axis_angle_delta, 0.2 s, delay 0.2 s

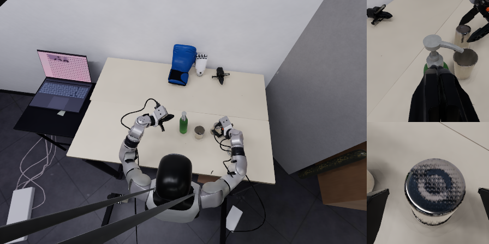R 416 -199 72, 58 46 -66, 61 -79 -2, 80. L 366 66 237, 52 -76 -39, -84 -52 -12, 0. Camera -96 -24 1053, 47 3 -88, 11 -99 2

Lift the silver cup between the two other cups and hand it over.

right position: 0.8 0.5 -0.8; rotation: -0.67 -0.69 -0.26 0.4; gripper: 8.2
left position: 0.0 0.0 0.0; rotation: 0.10 -0.33 0.94 0.2
